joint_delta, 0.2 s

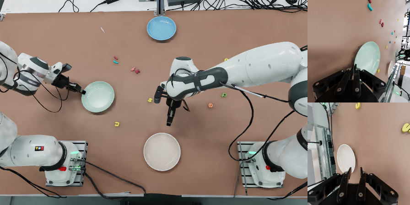R joints 33 25 25 -123 32 128 -44, 166 -34 84, -60 15 -79, 77 -17 -62, 35. L joints 4 18 7 -144 -49 126 69, 363 474 29, -18 -63 -76, -21 -73 65, 6. Camera -50 22 1040, 32 3 -95, 0 -100 -3

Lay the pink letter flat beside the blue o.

R478412459447426502507540 L491447512487536474458494
